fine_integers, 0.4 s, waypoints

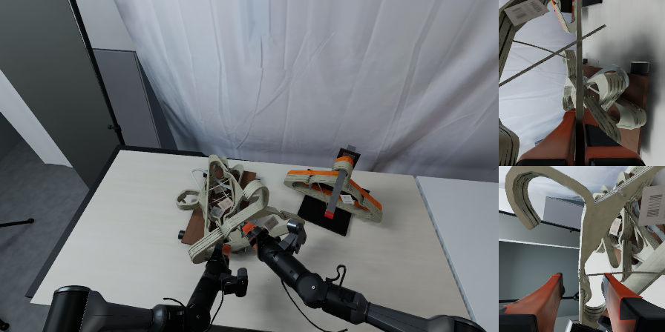R 238 57 289, 70 65 -30, -8 -35 -93, 44. L 230 127 182, 92 -18 -35, -35 6 -94, 6. Camera -95 46 946, 66 4 -75, 9 -100 2
23840,5723,28940,-18436,5933,-6986,4376,22964,12731,18192,-13548,16322,-11396,559

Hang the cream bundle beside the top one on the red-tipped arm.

23596,5958,28885,-18452,5898,-6790,4444,23063,12666,18538,-13598,16194,-11482,0
